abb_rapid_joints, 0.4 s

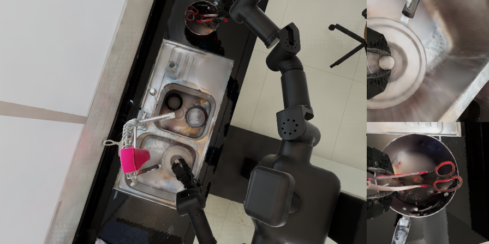R joints -43 -66 31 -41 -27 50 48, 397 -739 310, 34 -3 -94, -9 -100 0, 28. L joints -15 36 -53 -103 49 45 23, 359 67 110, 43 -30 -85, -57 -82 0, 27. Camera 374 -100 1532, 2 -5 -100, -95 -30 0
T_ROB_R: MoveAbsJ [-42.5,-66.0,31.4,-41.4,-26.7,50.5,48.3], vmax, fine, tool0;
T_ROB_R: g_MoveTo 28.4;
T_ROB_L: MoveAbsJ [-14.6,36.3,-53.4,-103.1,49.1,45.1,23.3], vmax, fine, tool0;
T_ROB_L: g_MoveTo 27.3;

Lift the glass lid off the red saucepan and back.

T_ROB_R: MoveAbsJ [-42.2,-66.3,31.3,-41.6,-27.0,49.8,48.5], vmax, fine, tool0;
T_ROB_R: g_MoveTo 0.0;
T_ROB_L: g_MoveTo 0.0;
